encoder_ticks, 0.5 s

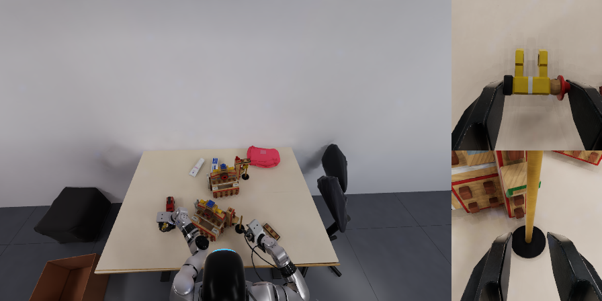R joints -15 -55 -1 -35 54 52 15, 285 -108 86, 63 60 -50, 69 -73 0, 29. L joints -76 -5 74 20 3 31 75, 307 316 39, -8 63 -77, 99 14 2, 49. Camera -61 -8 1004, 70 1 -72, 2 -100 1
1878,1421,2037,1653,2663,2634,2215,29,1185,1987,2888,2280,2079,2402,2901,49

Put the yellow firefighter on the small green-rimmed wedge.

1987,1332,1954,1708,2535,2411,2429,29,1168,2133,2795,2226,2117,2636,2819,8
